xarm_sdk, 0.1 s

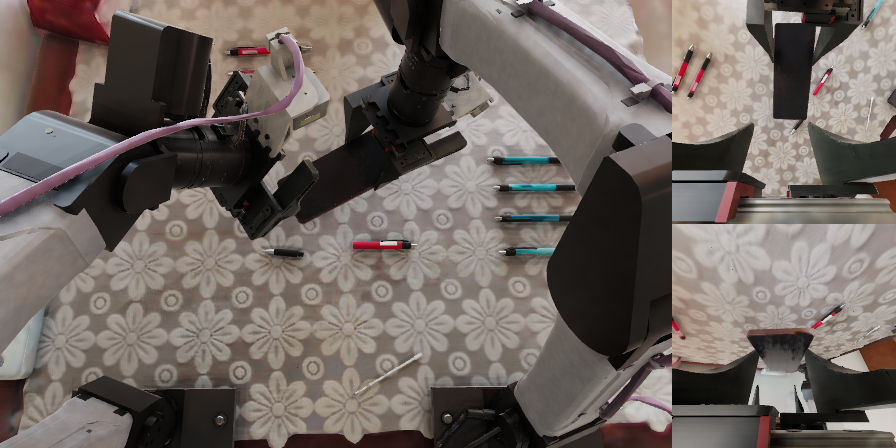R 323 -48 94, -10 12 -99, -87 -49 3, 72. L 278 69 140, 33 -57 -75, -84 -54 4, 86. Camera 85 -1 609, 28 -1 -96, -1 -100 0
right.set_servo_cartesian([322.8, -48.3, 93.5, 178.3, 8.9, -61.1])
right.set_gripper_position(703)
left.set_servo_cartesian([277.5, 68.7, 139.6, 177.2, -41.1, -55.4])
left.set_gripper_position(844)

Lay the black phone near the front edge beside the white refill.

right.set_servo_cartesian([275.5, -61.4, 84.3, 178.4, 9.1, -64.2])
right.set_gripper_position(308)
left.set_servo_cartesian([269.5, 108.1, 173.6, 179.1, -43.9, -59.0])
left.set_gripper_position(849)
